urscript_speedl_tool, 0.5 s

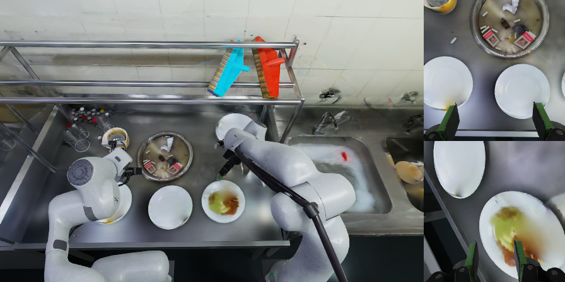R 57 1083 544, -46 84 -30, 48 52 71, 46. L -339 855 440, 0 89 46, 100 -3 5, 88. Camera 1250, 0 82 57, 100 0 0

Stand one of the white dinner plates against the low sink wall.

speedl(in_tool([-0.015, 0.124, 0.067, 0.39, -0.44, -0.27]), a=5) # right
rq_move(157) # right
speedl(in_tool([0.000, 0.000, 0.000, 0.00, 0.00, 0.00]), a=5) # left
rq_move(0) # left
